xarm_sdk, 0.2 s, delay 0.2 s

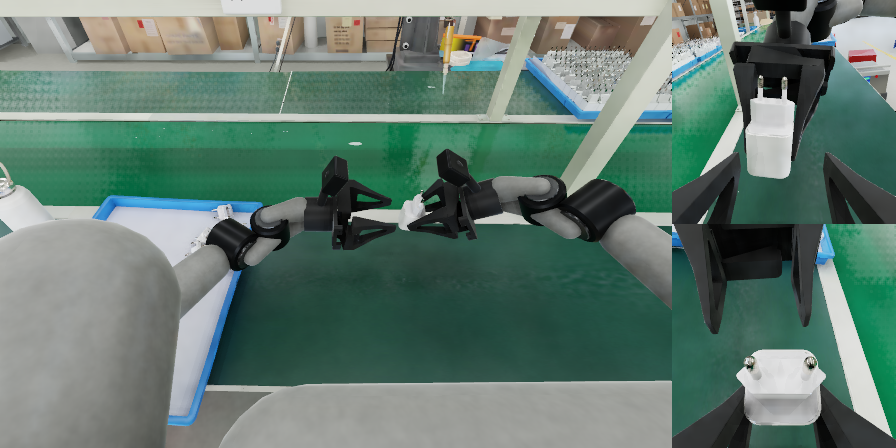R 467 -75 132, 15 85 -50, 99 -9 14, 35. L 454 -24 152, 3 -100 -5, -99 -2 -12, 53. Base. Camera 64 59 539, 69 0 -72, -1 -100 -1
right.set_servo_cartesian([467.0, -75.3, 132.1, 164.2, -58.9, 98.2])
right.set_gripper_position(334)
left.set_servo_cartesian([454.3, -23.8, 151.7, -114.0, -82.4, -154.6])
left.set_gripper_position(501)
base.move(0.0, 0.0, 0.0)

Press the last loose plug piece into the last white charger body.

right.set_servo_cartesian([473.7, -171.9, 137.6, 170.6, -52.1, 76.0])
right.set_gripper_position(0)
left.set_servo_cartesian([455.4, -10.1, 158.3, -114.0, -82.4, -154.6])
left.set_gripper_position(508)
